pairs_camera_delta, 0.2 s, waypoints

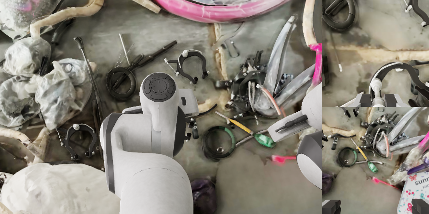R 332 35 888, 2 27 96, 91 -39 9, 78. L 0 33 1064, 1 26 96, 98 -17 3, 14. Camera 1176, 0 -25 -97

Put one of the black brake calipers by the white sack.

L: position x=+23 y=+40 z=-9 rotation rx=+0.9 ry=+1.3 rz=+6.4 grip=-14
